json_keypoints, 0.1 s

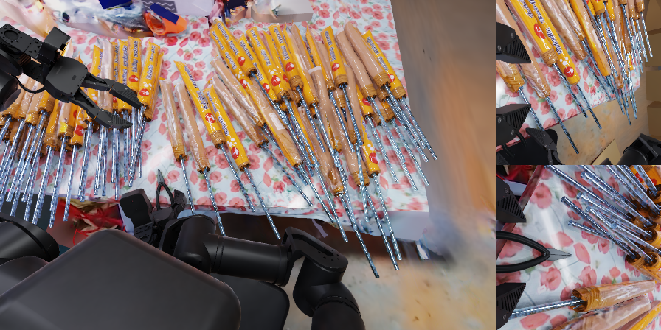R 231 239 20, 50 50 -70, 71 -71 1, 75. L 361 338 218, 15 -72 -67, -98 -21 0, 52. Camera 147 -73 753, 36 16 -92, 41 -91 0
{"right": {"points": [170.4, 179.3, 105.1, 197.2, 272.9, 20.2, 264.6, 205.4, 20.8]}, "left": {"points": [342.2, 424.5, 298.4, 325.4, 330.2, 217.7, 396.0, 345.0, 217.8]}}

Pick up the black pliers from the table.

{"right": {"points": [170.0, 178.8, 100.9, 198.2, 270.2, 15.4, 262.1, 205.6, 15.7]}, "left": {"points": [342.2, 424.5, 298.1, 325.0, 329.9, 217.5, 396.4, 345.0, 217.6]}}
